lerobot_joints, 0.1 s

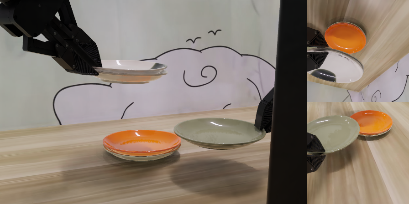R joints 43 -33 17 -107 -67 32 2, 51 -92 83, 17 64 -75, -19 -73 -66, 5. L joints 45 22 23 -118 79 66 -3, 149 185 184, 31 -68 -67, 29 -60 74, 8. Camera -450 316 252, 91 -37 -21, -38 -93 0
{"right_j1.pos": 43.1, "right_j2.pos": -33.5, "right_j3.pos": 16.6, "right_j4.pos": -107.1, "right_j5.pos": -67.0, "right_j6.pos": 32.4, "right_j7.pos": 1.6, "right_grip.pos": 5, "left_j1.pos": 45.3, "left_j2.pos": 21.7, "left_j3.pos": 22.8, "left_j4.pos": -117.8, "left_j5.pos": 79.2, "left_j6.pos": 66.2, "left_j7.pos": -3.3, "left_grip.pos": 8}

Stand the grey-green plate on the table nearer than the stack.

{"right_j1.pos": 45.0, "right_j2.pos": -34.1, "right_j3.pos": 16.5, "right_j4.pos": -105.1, "right_j5.pos": -65.3, "right_j6.pos": 30.1, "right_j7.pos": 4.9, "right_grip.pos": 0, "left_j1.pos": 45.3, "left_j2.pos": 21.7, "left_j3.pos": 22.8, "left_j4.pos": -117.8, "left_j5.pos": 79.2, "left_j6.pos": 66.2, "left_j7.pos": -3.3, "left_grip.pos": 0}
